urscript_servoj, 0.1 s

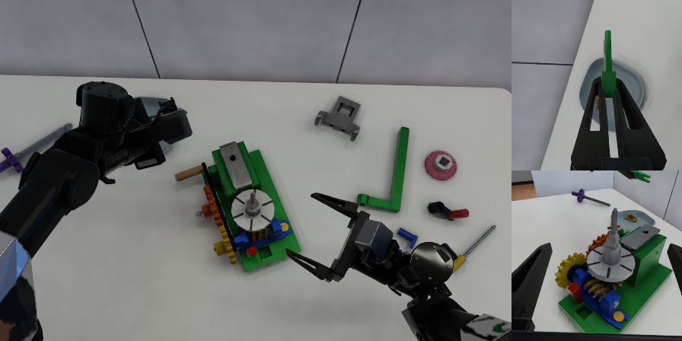R joints 30 90 -20 -73 35 0, 267 -70 190, 43 90 0, 90 -43 1, 96. L joints -21 107 -98 30 -1 57, 444 176 186, 68 -31 -66, -73 -35 -59, 10. Camera 71 4 894, 38 1 -93, 3 -100 0
servoj([0.5278, 1.5706, -0.3497, -1.2744, 0.6094, 0.0017]) # right
rq_move(3) # right
servoj([-0.3685, 1.8747, -1.7169, 0.5263, -0.0211, 0.9886]) # left
rq_move(230) # left

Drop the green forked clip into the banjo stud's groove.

servoj([0.5357, 1.5784, -0.3486, -1.2761, 0.6000, 0.0034]) # right
rq_move(0) # right
servoj([-0.4329, 1.8469, -1.7615, 0.6247, 0.0490, 1.1099]) # left
rq_move(255) # left
